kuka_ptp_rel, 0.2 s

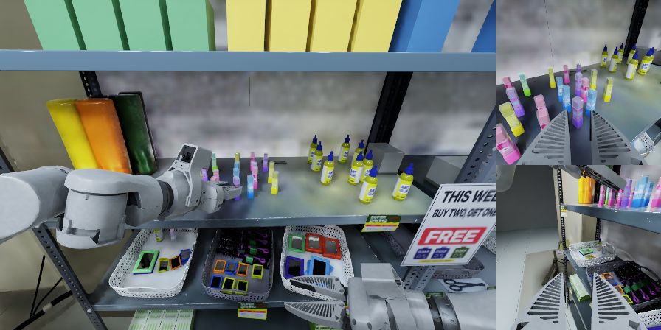R joints -95 -34 25 -138 23 -18 62, 330 -85 279, 35 87 -36, 93 -37 0, 49. L joints 34 70 6 -154 -114 40 53, 519 67 444, 79 -42 -45, -47 -88 1, 37. Base. Camera 54 23 749, 89 0 -45, 0 -100 0

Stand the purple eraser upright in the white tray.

R: GRIP(50.0)
L: PTP_REL {A1 -1.52, A2 -0.77, A3 2.01, A4 0.55, A5 0.77, A6 0.23, A7 0.20}
L: GRIP(38.1)
